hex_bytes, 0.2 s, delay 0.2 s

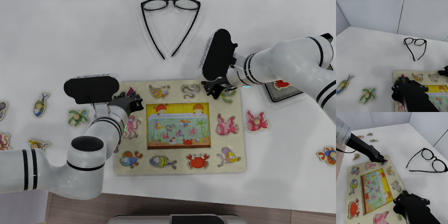R 59 834 265, -41 90 16, 36 -1 93, 0. L -125 825 228, 7 83 56, 100 -10 2, 19. Camera 852, -4 97 23, 100 4 0

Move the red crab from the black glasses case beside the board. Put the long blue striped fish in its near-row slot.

8227F97697F77F782498C81B7D378C8697A07D49AA
